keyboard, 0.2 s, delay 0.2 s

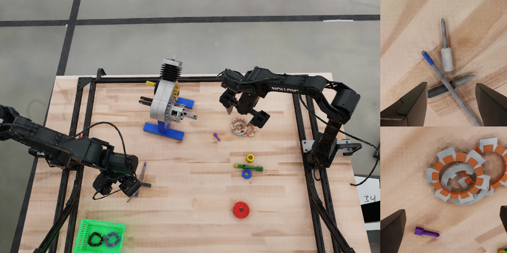R 163 980 432, -12 98 -13, 79 2 -61, 77. L -247 982 190, 23 95 -22, -70 32 64, 39. Camera 1053, -2 92 38, 100 3 0

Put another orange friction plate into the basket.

R> d1 w1 e1
